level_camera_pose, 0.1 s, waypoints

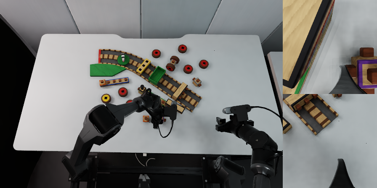R 354 783 196, -9 82 57, 99 1 14, 53. L 91 927 237, 25 97 -4, -14 -1 -99, 42. Camera 954, 0 93 37, 100 0 0
R588696299491582557599501514053 L523732309525597496486499401042

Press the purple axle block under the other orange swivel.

R589696299491582556599501515053 L523731310526597497486500401027
